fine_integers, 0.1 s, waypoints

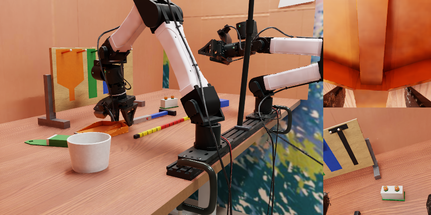R 247 -272 239, 98 -3 -18, -8 -96 -28, 98. L 382 112 19, -2 -21 -98, 100 -8 0, 55. Camera -320 965 277, 53 -83 -19, -84 -54 0
24652,-27188,23859,-22588,3625,-18996,9760,38188,11234,1875,21943,20316,-2386,5541

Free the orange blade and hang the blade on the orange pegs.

24654,-27171,23903,-22669,3619,-19038,9760,37940,11059,1372,22133,20306,-2330,5394
